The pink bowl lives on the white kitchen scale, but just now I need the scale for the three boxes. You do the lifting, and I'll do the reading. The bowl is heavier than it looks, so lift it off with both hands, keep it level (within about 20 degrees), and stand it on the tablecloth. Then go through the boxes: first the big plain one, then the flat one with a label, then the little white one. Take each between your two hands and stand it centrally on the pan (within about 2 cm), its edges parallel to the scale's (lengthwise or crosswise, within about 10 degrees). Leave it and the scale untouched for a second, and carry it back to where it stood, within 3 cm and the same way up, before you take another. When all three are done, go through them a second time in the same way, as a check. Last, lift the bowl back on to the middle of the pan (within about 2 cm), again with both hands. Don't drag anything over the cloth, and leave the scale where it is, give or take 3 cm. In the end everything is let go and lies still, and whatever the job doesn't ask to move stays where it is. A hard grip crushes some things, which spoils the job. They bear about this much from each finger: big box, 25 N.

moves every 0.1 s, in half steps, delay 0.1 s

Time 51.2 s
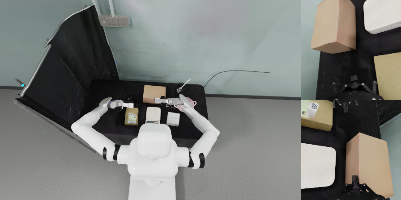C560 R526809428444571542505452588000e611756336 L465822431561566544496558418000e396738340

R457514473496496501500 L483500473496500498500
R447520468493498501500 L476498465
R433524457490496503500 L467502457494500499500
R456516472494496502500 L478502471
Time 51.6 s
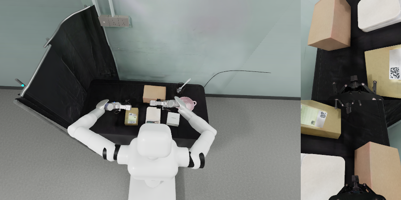C560 R515814421442573537504457590000e607759338 L459822424561567542497555417000e392735335

R458516472493498501500 L481500471496500498500
R449520467491498502500 L478500464496500498500
R433526457490496503500 L467502457494498499500
R458518472494498502500 L481502471
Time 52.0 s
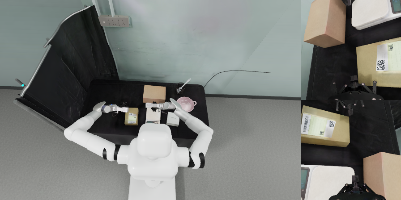C560 R507817416442574534504461592000e603762339 L455822418561568540497553415000e389734330

R457516473494498502500 L483504473496500498500
R449520467493498501500 L479506463496502498500
R438524460491496502500 L471508459494500499500
R458516472493496501500 L481506471
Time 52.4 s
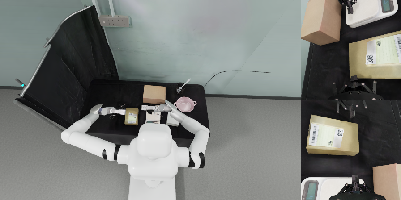C560 R498821410441575530503465594000e598765340 L450823412562568539498551414000e386732326

R468514477494498502500 L489506478496500498500
R468512480494498502500e477518498 L492508478
R468514477 L492510478e496506483
R473508483496500501500 L493508482
